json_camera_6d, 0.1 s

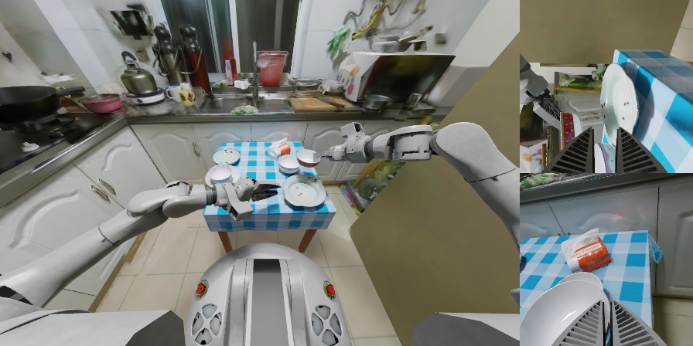R 265 -82 679, -34 -2 94, 94 -2 34, 7. L 62 63 571, 85 -3 53, -30 79 53, 27. Base. Head 0 42. Camera 535, 1 -74 -67
{"right": {"position": [0.265, -0.082, 0.679], "rotation": [-0.014, -0.999, -0.029, 0.941, -0.023, 0.337], "gripper": 0.007}, "left": {"position": [0.062, 0.063, 0.571], "rotation": [0.431, 0.608, -0.666, -0.301, 0.793, 0.529], "gripper": 0.027}, "base": [0.000, 0.000, 0.000], "head": [-0.001, 0.740]}

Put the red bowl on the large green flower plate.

{"right": {"position": [0.262, -0.058, 0.664], "rotation": [-0.019, -0.999, -0.031, 0.943, -0.028, 0.331], "gripper": 0.000}, "left": {"position": [0.062, 0.064, 0.570], "rotation": [0.431, 0.608, -0.666, -0.301, 0.793, 0.529], "gripper": 0.028}, "base": [0.000, 0.000, 0.000], "head": [0.000, 0.739]}
